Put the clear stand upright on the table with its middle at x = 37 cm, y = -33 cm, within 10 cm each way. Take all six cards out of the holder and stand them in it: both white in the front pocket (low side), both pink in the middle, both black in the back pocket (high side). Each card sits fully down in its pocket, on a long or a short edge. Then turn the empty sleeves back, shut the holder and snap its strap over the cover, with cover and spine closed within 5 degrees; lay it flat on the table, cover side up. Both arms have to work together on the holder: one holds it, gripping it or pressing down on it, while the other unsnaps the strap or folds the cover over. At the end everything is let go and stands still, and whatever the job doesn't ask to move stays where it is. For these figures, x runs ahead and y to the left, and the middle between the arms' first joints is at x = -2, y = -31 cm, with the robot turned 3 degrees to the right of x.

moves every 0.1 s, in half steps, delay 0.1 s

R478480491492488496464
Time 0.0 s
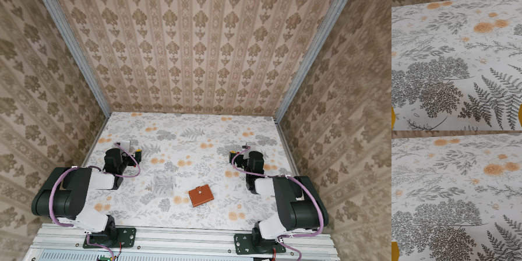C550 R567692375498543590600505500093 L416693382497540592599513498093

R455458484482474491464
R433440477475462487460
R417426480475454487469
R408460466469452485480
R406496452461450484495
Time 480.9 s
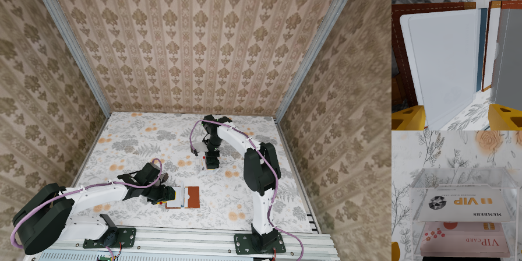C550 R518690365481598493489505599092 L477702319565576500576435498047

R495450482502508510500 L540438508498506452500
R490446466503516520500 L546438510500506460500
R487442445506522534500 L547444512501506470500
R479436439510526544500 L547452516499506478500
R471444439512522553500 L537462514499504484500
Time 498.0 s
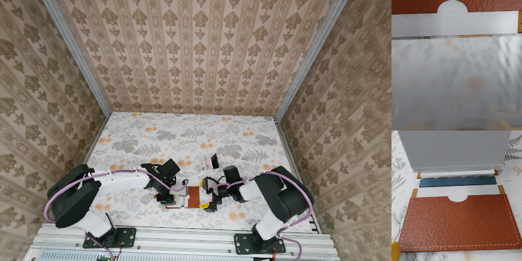C550 R509707325411546498500503600092 L478709324529596499497500400042

R492490502506498504500 L500520500
R492490502504498504500 L500520500
R492490502504498504500 L500520500
R492490502504498504500 L500520500
R492490502504498504500 L500520500
R492490502504498504500 L500520500
R492490502504498504500 L500520500
R492490502504498504500 L500520500
R492492502 L500520500
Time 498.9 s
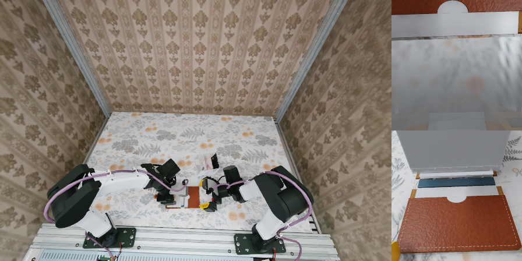C550 R509707325411545499500502600092 L478709324529596499497500400042

R494492500 L500520500
R494494498 L500520500
R496496498 L500520500
R496496498 L500520500
R496496498 L500520500
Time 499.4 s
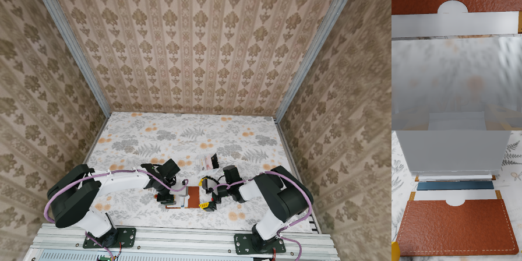C550 R508706325410545499499500600092 L478709324529596499497500400042

R498496498 L500520500
R498496498 L500520500
R498496498 L500520500
R498496498 L500520500
R498496498 L500520500
R498496498 L500520500
R498496498 L500520500
R498496498 L500520500
L500520500
L500520500
L500520500
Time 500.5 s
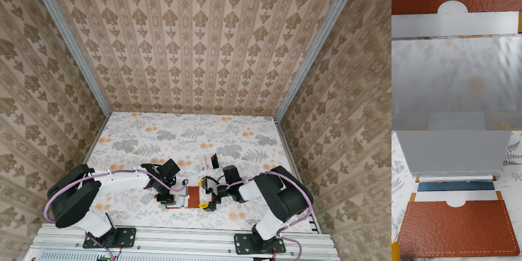C550 R508706325410544499499501600092 L478709324529596499497500400042

L508520500
L518520501
L526518501
L530518501
L526518501
L520518501
L522516501
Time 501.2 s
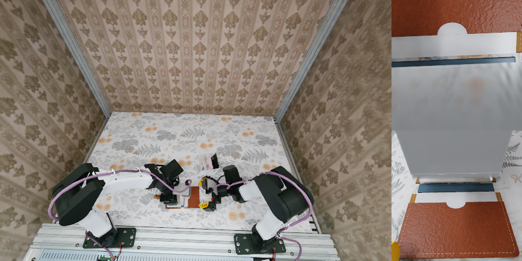C550 R508705325410544499499500600092 L482709324530595499496500400041

L522516501
L516516501
L508516502
L504516502
L504516502
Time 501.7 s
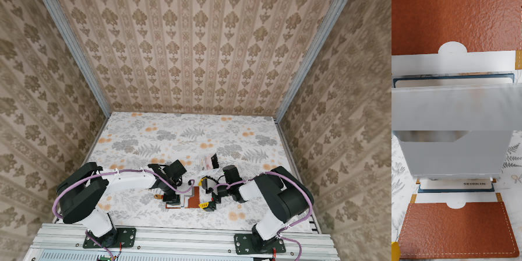C550 R508705325410544499499501600092 L485709324530595499496500400041

L502516502
L502516502
L502516502
L502516502
L502516502
L502516502
L502516502
L502516502
L502516502
L502516502
L502506502
L500494502
L500492502
L498490502
L500488504
L500486506
L500484506
L500482508
L498482508
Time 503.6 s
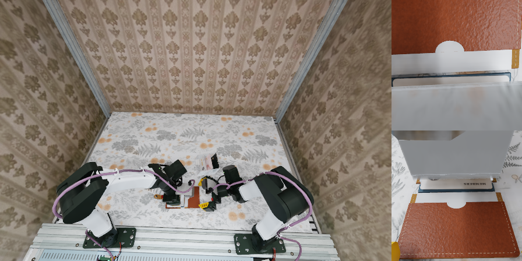C550 R508705325410544499499501600092 L484709323529596498496499400041

L496482508
L490484508504496498500
L486484511504496498500
L482484509504496498500
L484484507
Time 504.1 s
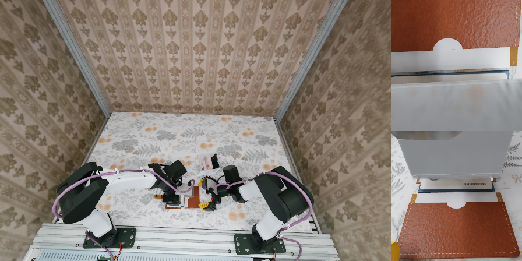C550 R508705325410544499499501600092 L484709323529596498496499400041

L484486505
L486490503
L486490503
L486490503
L486490503
L486490503
L486490503
L488492503
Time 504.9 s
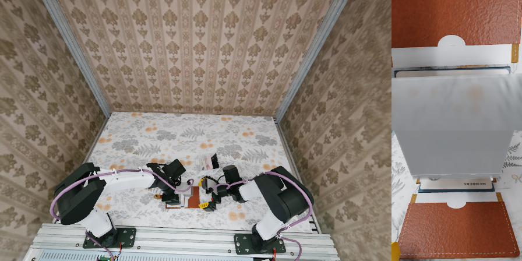C550 R508705325410544499499501600092 L483707324530595499497499400041

L494496502
hold
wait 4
L498508502
L498512502
L498518502
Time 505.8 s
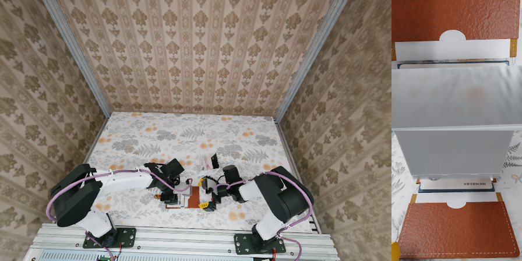C550 R508705325410544499499501600092 L482707324530595499497500400041

L500520502
L502524504
L508524508
L510520510
L510518510
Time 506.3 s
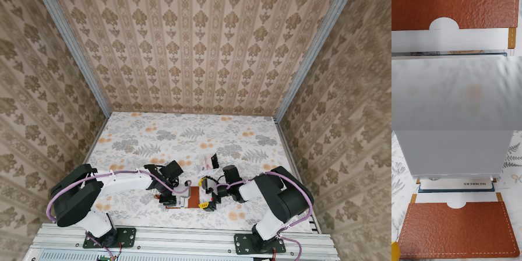C550 R508705325410544499499501600092 L481709323529596498497499400041

L508518510
L508518508
L506518508
L506516506
L506516506
L506518506
L506516506
L506516506
L506516506
L506518506
L506516506
L506516506
L506516506
L510516506
L518514505
L518514507
L522514509
L528514509
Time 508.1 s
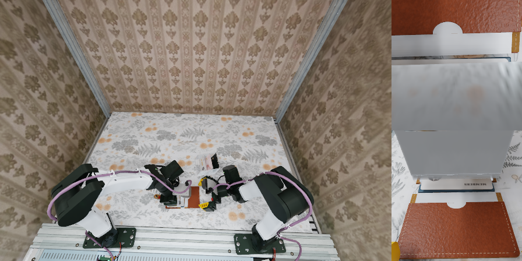C550 R508705325410544499499501600092 L481709323530596499497499400041

L526514507
L524514505
L518514505
L518514505
L518514505
L518514503
L518514503
L518514505
L518514505
L518514503
L518514503
L518514503
L518514505
L518514503
L522514503
L526512505
L530512505
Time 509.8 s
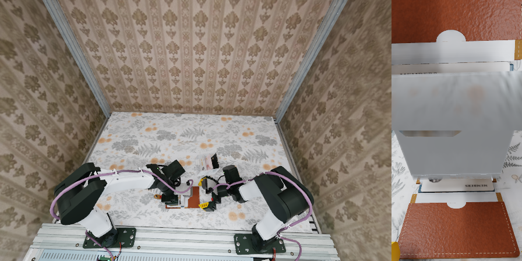C550 R508705325410544499499501600092 L483709324529596499497500400041

L530512503
L526512503
L522512501
L518512501499498486500
L516510501499498472500
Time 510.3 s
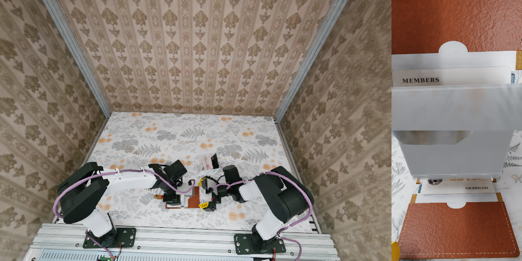C550 R508705325410544499499501600092 L485709324529596499497500400041

R488502501 L514508501500498458500
R478502501 L516506497498500450500
R468504501 L514506497498502448500
R466506510 L512506497498504450500
R469510513500506498500 L512504497500504452500
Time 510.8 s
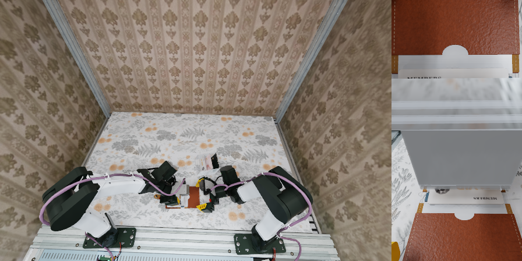C550 R504704323410543495495500600092 L485709324555583500500500400041

R475514517500508498500 L510504498500504460500
R479514517500508496500 L508504496500504466500
R487512517500508496500 L508506496499504478500
R487512515502508496500 L506506494499504480500
R485514515500508498500 L504504494497504478500
